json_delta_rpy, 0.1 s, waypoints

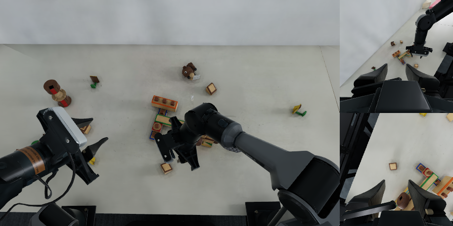R 204 -15 122, -9 24 -97, 92 39 1, 55. L 175 165 368, 62 -45 -64, -73 -62 -27, 45. Camera 2 2 849, 42 1 -91, 1 -100 0

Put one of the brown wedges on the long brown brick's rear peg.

{"right": {"position": {"x": -22.1, "y": 21.1, "z": -45.1}, "rotation": {"roll": -0.2, "pitch": -0.3, "yaw": 4.6}, "grip": 0.56}, "left": {"position": {"x": 0.3, "y": 0.1, "z": -0.1}, "rotation": {"roll": 0.1, "pitch": 0.3, "yaw": -0.1}, "grip": 0.46}}
